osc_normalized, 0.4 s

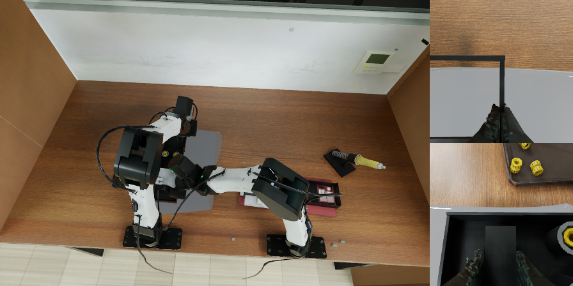R 173 225 81, 9 71 -70, 99 -3 10, 23. L 441 178 70, 50 -2 -87, -4 -100 0, 3. Camera -145 38 925, 52 1 -85, 5 -100 2

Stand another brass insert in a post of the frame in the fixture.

[0.008, -0.008, -0.001, -0.002, 0.010, -0.012, 0.04, 0.003, 0.001, -0.011, -0.005, -0.005, -0.003, 0.28]
